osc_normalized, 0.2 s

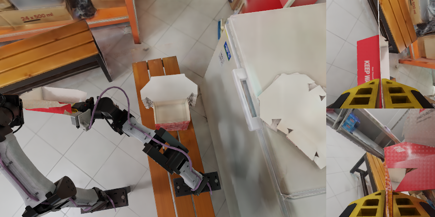R 367 258 425, 20 98 -1, 71 -14 69, 2. L 368 383 561, 55 26 -79, 83 -19 52, 2. Camera 75 -68 1222, 29 -5 -96, -16 -99 0

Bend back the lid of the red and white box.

[0.000, 0.000, 0.000, 0.000, 0.000, 0.000, 0.11, 0.000, 0.002, 0.001, -0.002, -0.001, 0.002, 0.98]
